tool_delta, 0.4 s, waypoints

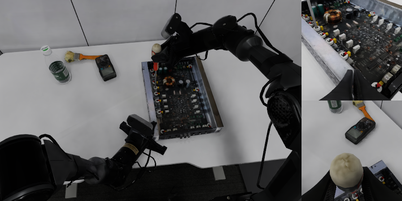R 23 482 434, -75 62 24, 34 6 94, 28. L 7 638 257, 47 45 76, 85 0 -53, 0. Camera 700, 0 87 49, 100 0 0

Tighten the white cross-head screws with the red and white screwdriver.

R479497518484491518472 L470497499500489502500
